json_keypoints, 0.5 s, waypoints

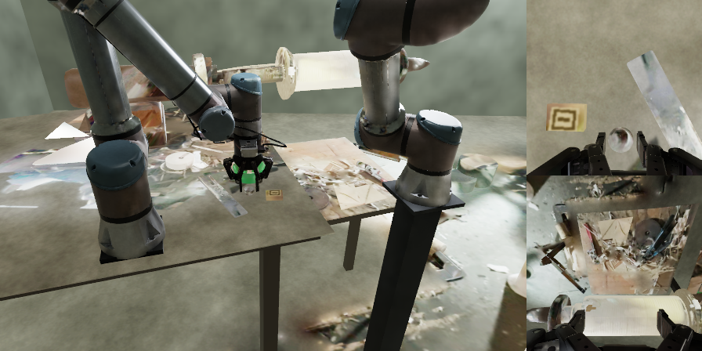R 372 -459 740, 50 -2 -86, 2 100 -1, 88. L 135 84 325, 0 0 -100, 18 98 0, 42. Camera -734 266 876, 84 -22 -50, -25 -97 0
{"right": {"points": [311.2, -456.3, 843.7, 370.5, -512.4, 740.6, 372.8, -404.9, 739.5]}, "left": {"points": [135.1, 83.9, 444.8, 140.1, 114.3, 324.8, 129.0, 53.4, 324.9]}}

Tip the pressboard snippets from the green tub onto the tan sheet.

{"right": {"points": [274.9, -401.8, 766.8, 359.9, -411.6, 666.9, 311.7, -315.7, 674.4]}, "left": {"points": [157.5, 108.8, 533.6, 162.2, 139.6, 413.5, 151.2, 78.3, 413.6]}}
